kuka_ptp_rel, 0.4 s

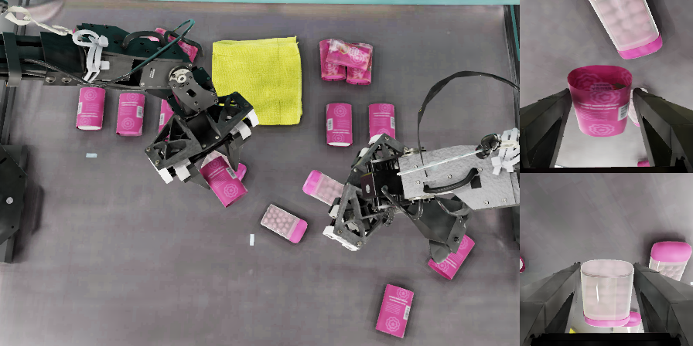R joints 2 3 34 -10 41 -143, 7 -112 75, 11 22 -97, -89 45 0, 34. L joints 17 12 20 -26 55 -96, 42 72 68, -31 -19 -93, 61 -79 -4, 41. Camera -169 6 806, 28 1 -96, 2 -100 0

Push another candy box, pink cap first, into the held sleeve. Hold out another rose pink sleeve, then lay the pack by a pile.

R: PTP_REL {A1 -1.77, A2 2.61, A3 -3.44, A4 0.61, A5 0.84, A6 -1.86}
R: GRIP(22.7)
L: PTP_REL {A1 -0.96, A2 4.69, A3 -6.96, A4 4.31, A5 -4.52, A6 -21.33}
L: GRIP(29.5)
